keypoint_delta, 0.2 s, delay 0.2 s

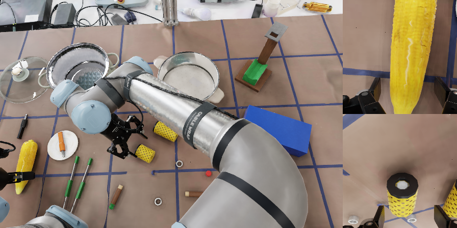R -144 736 212, 51 83 -24, 46 -3 89, 68. L -564 777 117, -2 98 20, 99 0 12, 72. Camera 800, -4 91 41, 100 5 0

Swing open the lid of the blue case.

R638486466530514579500483533 L496499543505500493504500510
